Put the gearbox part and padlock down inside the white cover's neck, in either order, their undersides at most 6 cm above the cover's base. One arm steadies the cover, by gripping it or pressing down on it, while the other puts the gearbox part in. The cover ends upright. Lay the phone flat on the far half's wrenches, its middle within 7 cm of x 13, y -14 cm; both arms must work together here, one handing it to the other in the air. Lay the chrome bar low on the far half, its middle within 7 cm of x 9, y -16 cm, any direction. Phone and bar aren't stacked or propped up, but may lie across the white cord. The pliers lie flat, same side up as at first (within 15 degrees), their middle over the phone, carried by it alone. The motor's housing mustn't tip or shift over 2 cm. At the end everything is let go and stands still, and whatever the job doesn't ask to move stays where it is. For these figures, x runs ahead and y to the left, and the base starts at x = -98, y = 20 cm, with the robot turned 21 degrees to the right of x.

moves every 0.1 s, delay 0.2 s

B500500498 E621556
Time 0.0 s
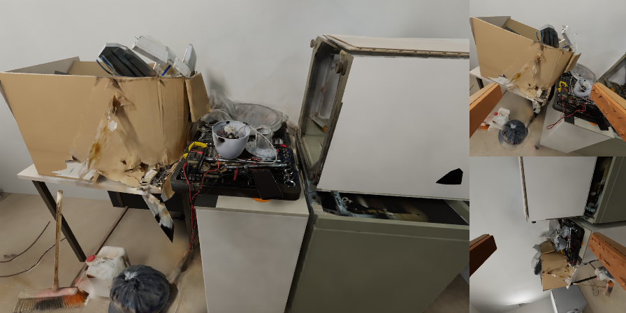C532 R623518273497525597500597475072e676552179 L399513338499528596595472510072e332529273 E506535

L502499499 E621556
L501499498 E574521
E518502
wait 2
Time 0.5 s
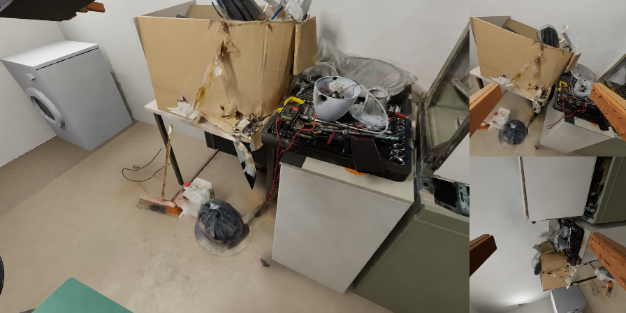C542 R627516218536525590490597477072e639550111 L448511367537528588591472471072e361528335 E524543

B505499498
B510498496
B514497494
B518496493
B519496493
B519496493
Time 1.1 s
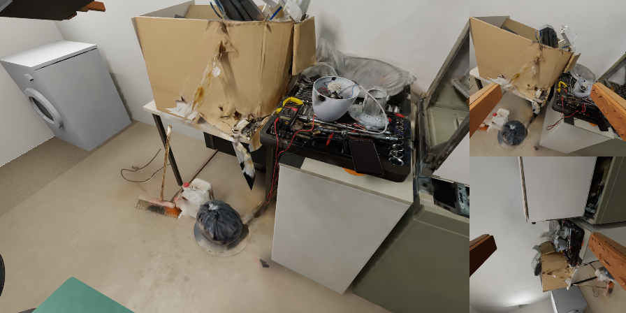C542 R631517220536525590490597477072e643550113 L451511368537528589591472471072e365528335 E524544

B519496493
B519495493
B519495493
B519495492
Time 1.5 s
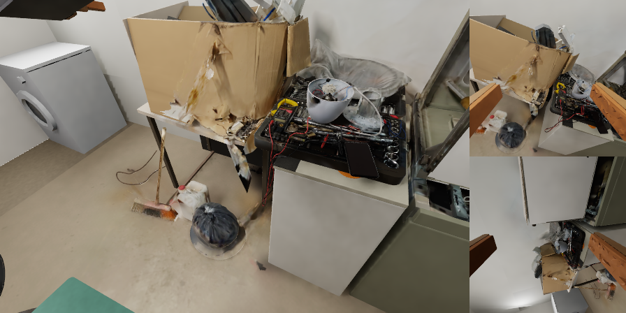C542 R623513216537525590489597477072e634547109 L445508366538528588591472470072e358524334 E524544

B519496492
B519496493
B519496493
B520496493
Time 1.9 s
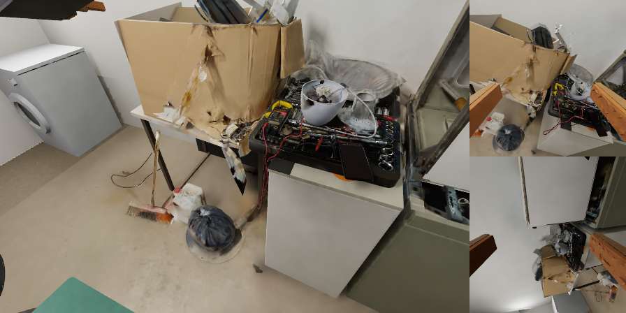C542 R626516220537525590489597477072e637550113 L448511370538528588591472470072e361527338 E524544

B520495493
B519495493
B519495492
B519495492
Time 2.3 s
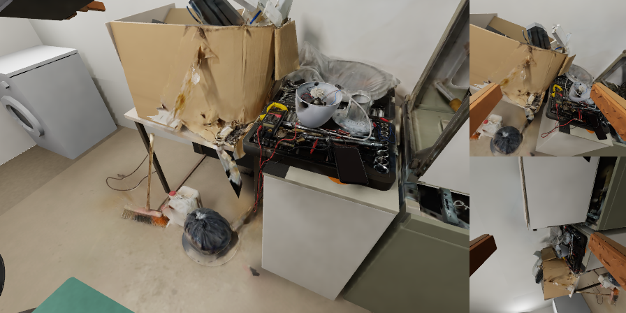C541 R626516217538525589489597477072e636549110 L449510369539528588591472469072e362527338 E524544

B519496493
B519496493
B519496493
B519496493
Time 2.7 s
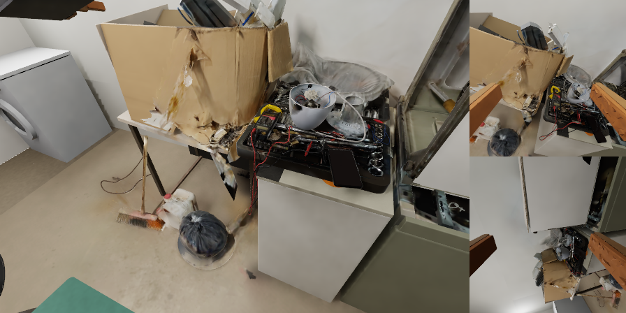C541 R627516219537525590489597477072e638550112 L449511369538528588591472470072e362527337 E524544

B519495493
B519495493
B520495492
B520496492
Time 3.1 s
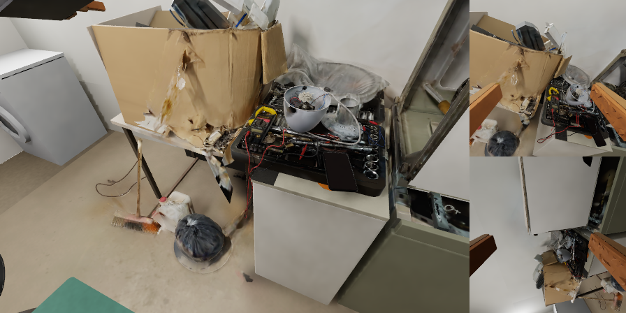C543 R627516217537525589489597477072e637550110 L449511368538528588591472470072e362527336 E524544

B520496493
B519496493
B519496493
B519496493
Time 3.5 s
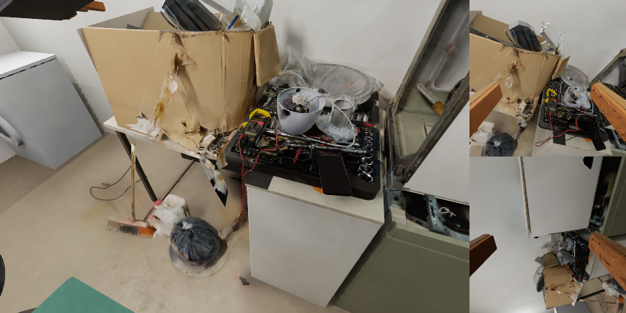C542 R628514217538525589489597477072e637548110 L451509369539528588591472469072e363526338 E524544

B519495493
B519495492
B519495492
B519496493
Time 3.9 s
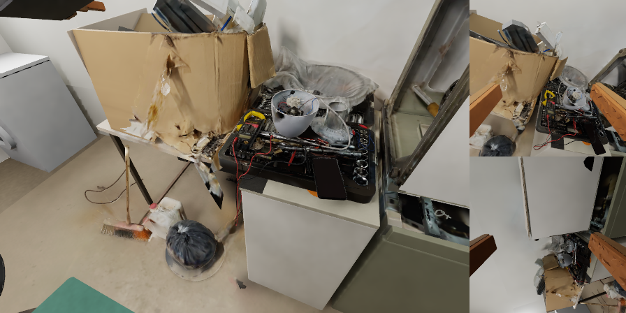C542 R627516219536525590490597477072e639550113 L447511368537528589591472471072e361528334 E524544

B519496493
B519496493
B520496493
B520496493
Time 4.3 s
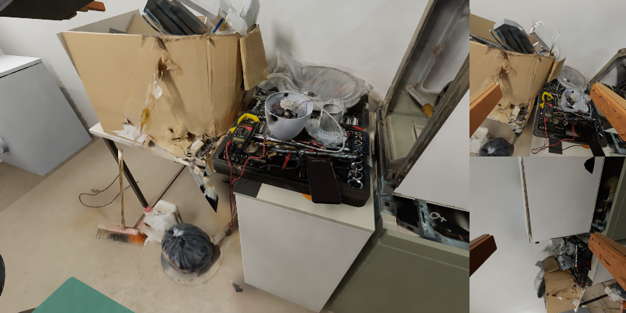C542 R628515218536525590489597477072e639549111 L449510368538528588591472470072e362526335 E524544

B520495492
B519495492
B519495493
B519496493
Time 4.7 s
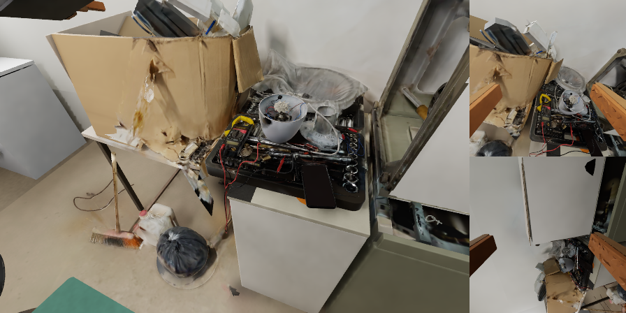C542 R626516216537525589489597477072e636549109 L448511367538528588591472470072e361527336 E524544

B519496493
B519496493
B519496492
B519496492
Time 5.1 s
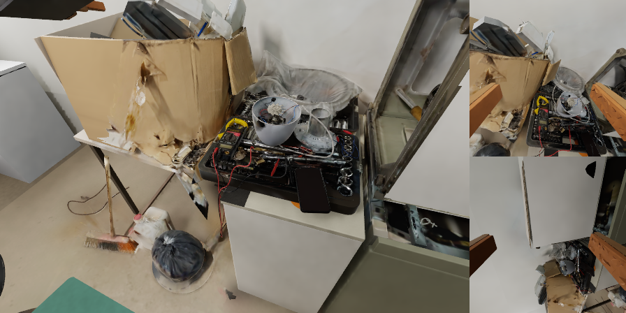C542 R626513221537525590489597477072e637547114 L448508371538528588591472470072e361525339 E524544

B520496493
B520495493
B520495493
B519495493
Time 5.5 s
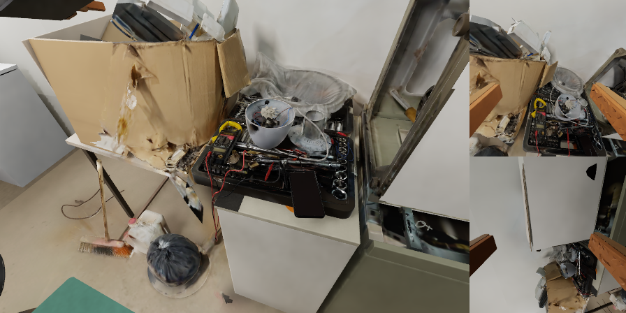C542 R627516219537525590489597477072e638549112 L449510369538528588591472470072e362527336 E524544

B519496492
B519496493
B519496493
B520496493
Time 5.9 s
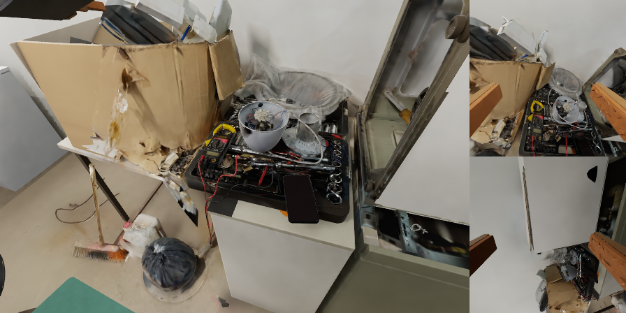C542 R626516220537525589489597477072e636550113 L448511370538528588591472470072e361527338 E524544

B520496493
B520496492
B519496492
B519495493
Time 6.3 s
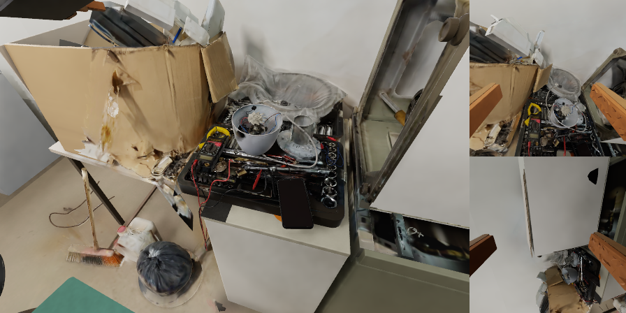C542 R628516220537525589489597477072e639550113 L450511370538528588591472470072e363527338 E524544

B519495493
B519495493
B520496493
B519496493
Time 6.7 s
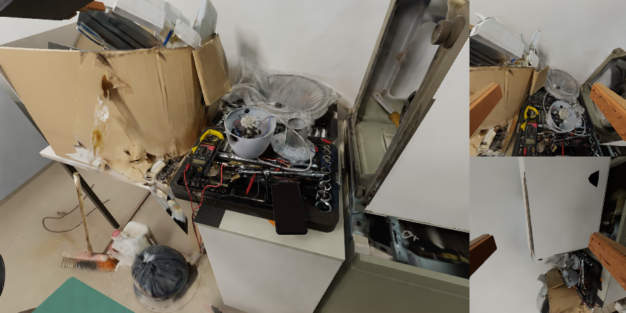C542 R630513221537525590489597477072e641547114 L452508371538528588591472470072e365525339 E524544

B520496493
B519496492
B519496492
B519496493
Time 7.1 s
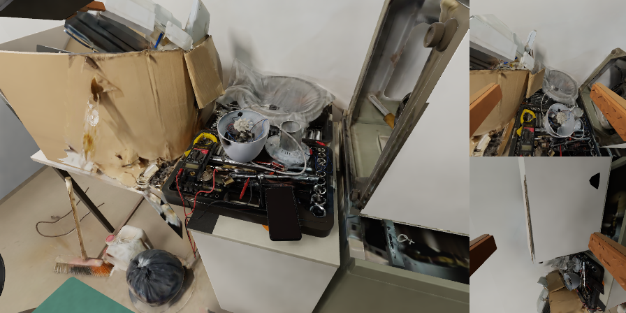C542 R627515218536525590489597477072e638549111 L448510368537528588591472470072e361526335 E524544

B519496493
B520496493
B520495493
B520495492
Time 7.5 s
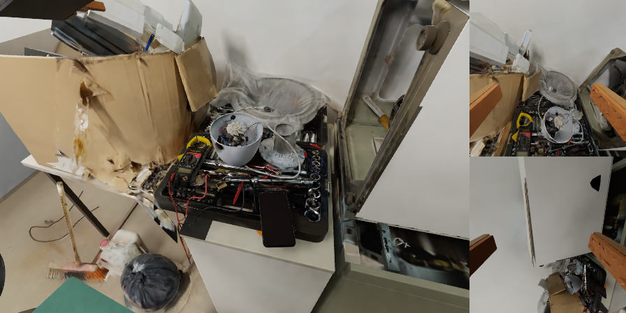C542 R628515222536525590489597477072e639549115 L449510371537528588591472470072e362526339 E524544

B520495492
B519496493
B519496493
B519496493
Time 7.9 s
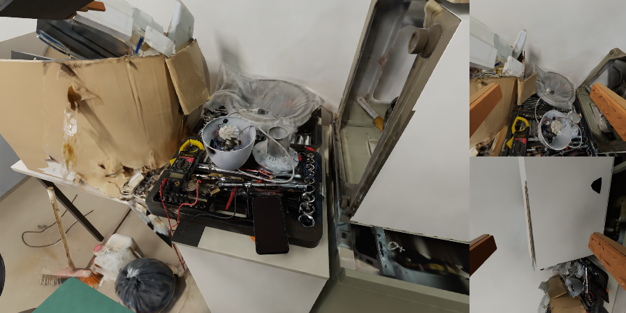C542 R627516221536525590490597477072e639550114 L447511369537528589591472471072e360527336 E524544

B519496493
B519496493
B520496493
B520496492
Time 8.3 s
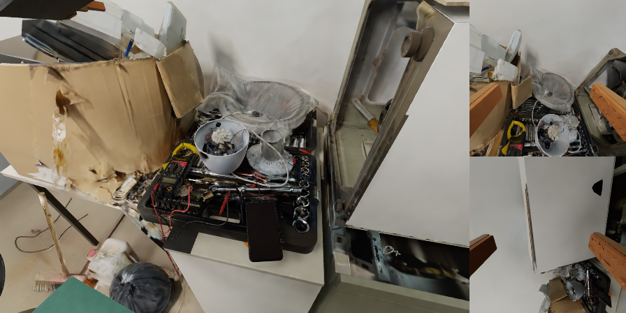C542 R627515219537525589489597477072e638549112 L450510370538528588591472470072e363526338 E524544

B520496492
B515497495
B509498497
B505498498
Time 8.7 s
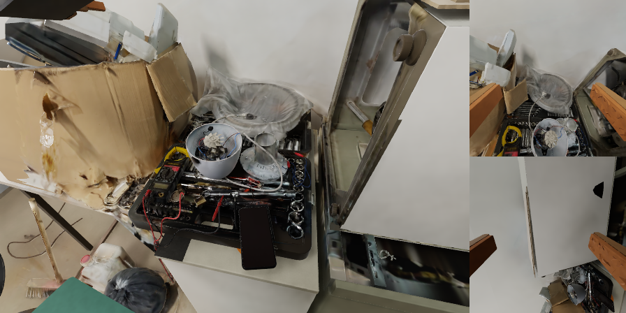C542 R627516218537525589489597477072e637550110 L450511369538528588591472470072e362527336 E524544

hold
hold
hold
hold
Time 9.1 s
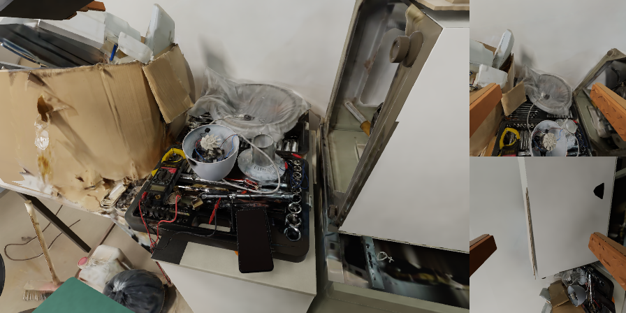C542 R623516223536525590490597477072e634550116 L443511371537528588591472471072e356528339 E524544

hold
L501506500499501502500e500502501
L505522500496504508500e502507504
L509542498492508515500e503513507
L511559495489512520500e503519509
L512572489486517523500e503525510
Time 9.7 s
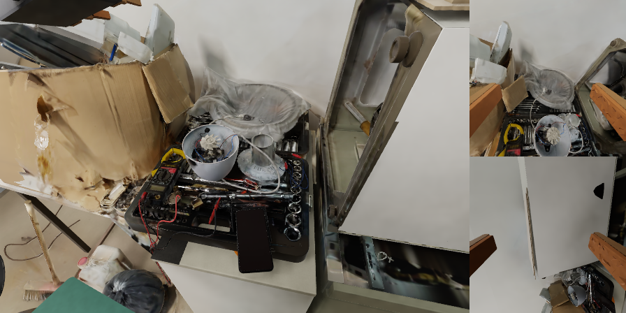C542 R623516223536525590490597477072e634550116 L445520371539538584592481466072e357531340 E524544

L510579481485521524500e503529510
L507581473484523524500e503531510
L504576466483525522500e504531508
L501568462484526519500e502531506
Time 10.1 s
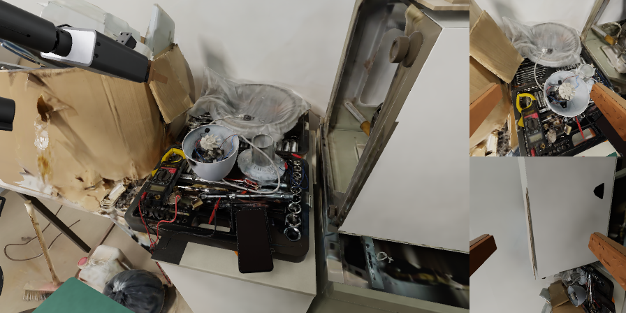C542 R623516223536525590490597477072e634550116 L449553363541570559580503441072e358542344 E524543

L498558461485524515500e501529504
L496545464487521511500e500525502
L495532472490516507500e499519501
L497518483494509504500e499511500
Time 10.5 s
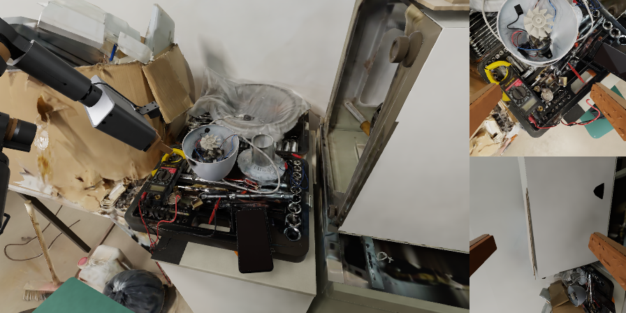C542 R623516223536525590490597477072e634550116 L449578347538589525551502414072e359553346 E524543

L499507494498503501500e500504500
hold
hold
hold
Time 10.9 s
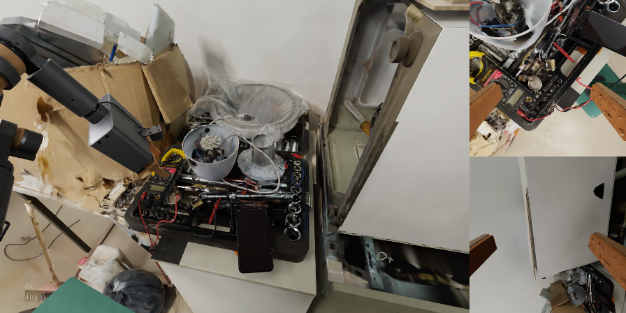C542 R623516223536525590490597477072e634550116 L449583342537591517544499410072e359557346 E524543

hold
L501504502e501501500
L504516505501497501500e502507501
L506530507501494501500e503514501
L508540505501493500500e502521500
L509546501500493500500e501524499
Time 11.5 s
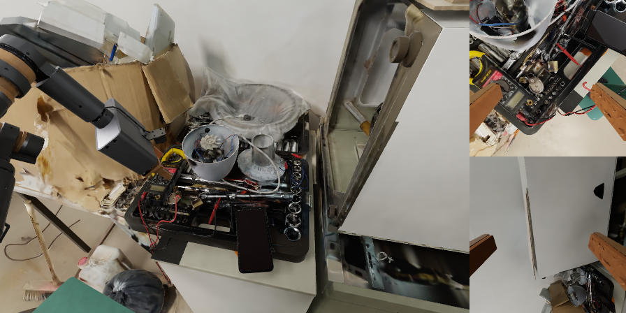C542 R623516223536525590490597477072e634550116 L451590345536591520548501412072e359560346 E524543

L509546497500495499500e501525498
L507540492500497499500e500523497
L505532489499498499500e500518497
L504519492e499512497
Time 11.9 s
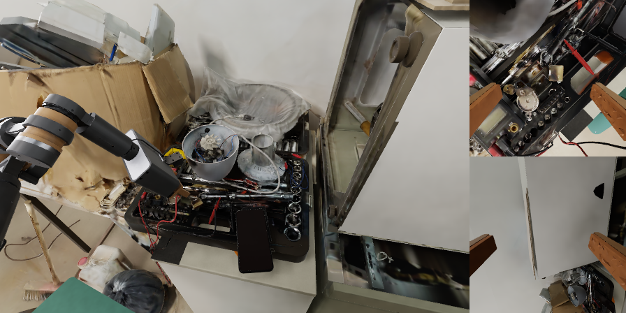C542 R623516222536525590490597477072e634550116 L455608344535590525555501417072e360569346 E524543

L500507496e499505499
hold
hold
hold
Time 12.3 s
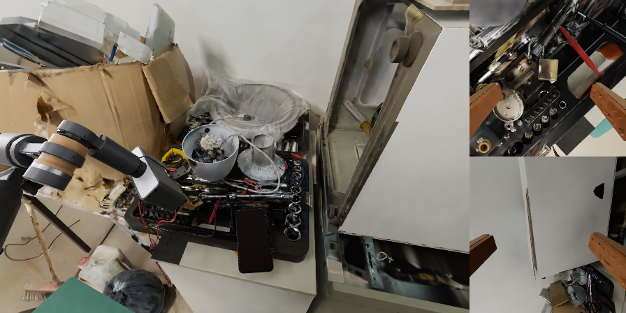C542 R623516222536525590490597477072e634550115 L456613342536590524556500417072e360573345 E524543

hold
L503505502500501500495
L505511503500503499495
L504513502500503500489
L502508501500501501489
L503508502500501500489
L504511503500501500489
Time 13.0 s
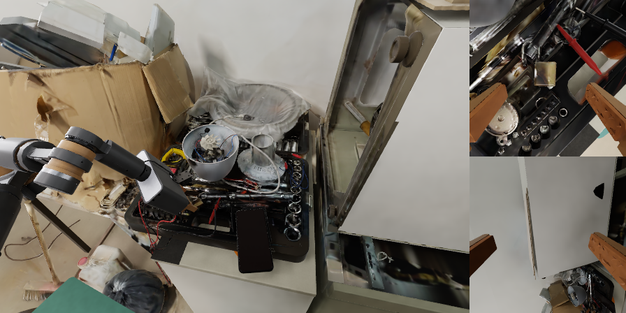C542 R623516222536525590490597477072e634550115 L457617343537590523553501415060e360576345 E524543

L503511502499501500489
L504510502499500500489
L504512503500500500489
L503509502500500500492
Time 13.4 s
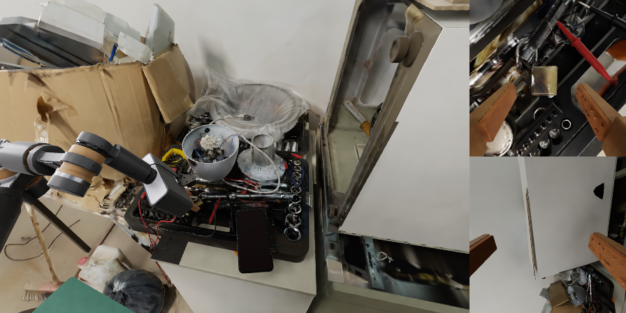C542 R623516222536525590490597477072e634550115 L459621344537590523552500414044e360578344 E524543

L501505501
L502504501
L502504501
L501504500
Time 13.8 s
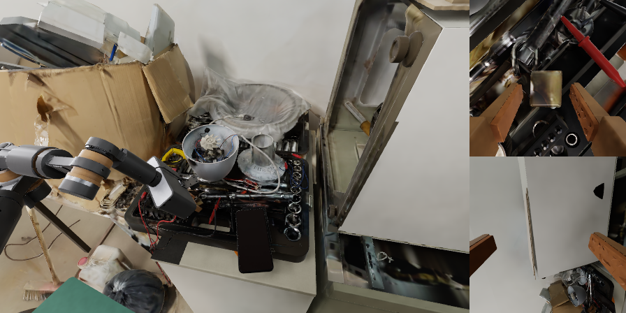C542 R623516222536525590490597477072e634550116 L460624345537590523552500414038e361580344 E524543

hold
hold
L500500500500500500495
L500500500500500500495
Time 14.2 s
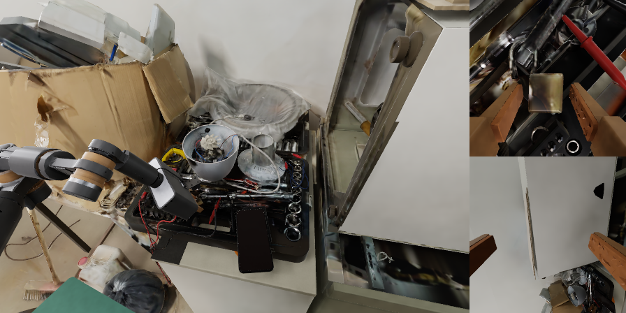C542 R623516222536525590490597477072e634550115 L461625345537590523552500415037e361580344 E524543

L500500500500500500489
L501500500500500500489
L501500500500500500489
L500499500500500500489
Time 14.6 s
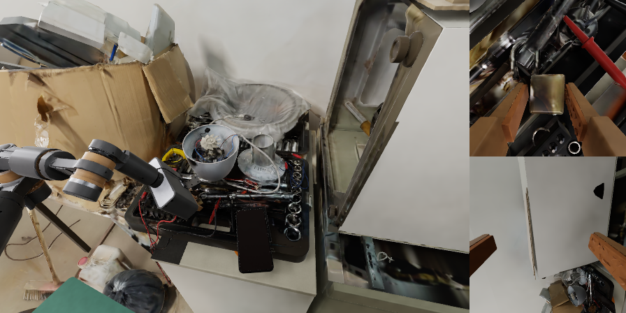C542 R623516222536525590490597477072e634550115 L461625345537590523552501414026e361580344 E524543

L500499500500500500489
L500500500500500500495
L500500500500500500495
L499494500500500500495
